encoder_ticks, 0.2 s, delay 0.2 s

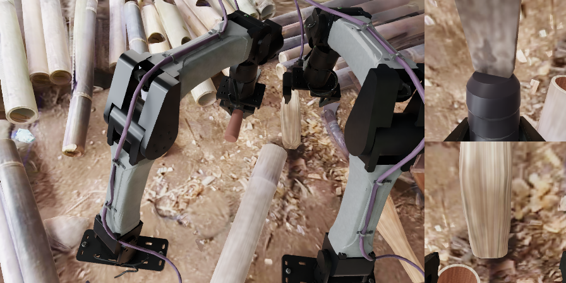R joints 8 120 107 -74 1 9, 409 -171 124, 4 -1 -100, 0 -100 1, 85. L joints -35 118 108 -77 0 -24, 338 0 139, 4 -2 -100, -18 -98 1, 29. Camera -104 18 705, 52 6 -85, 12 -99 1
2139,3410,3261,1200,2059,2146,85,1655,3394,3275,1174,2043,1775,29

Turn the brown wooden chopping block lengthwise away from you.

2032,3034,3096,1187,2051,2032,89,1621,3539,3249,1309,2048,1735,0
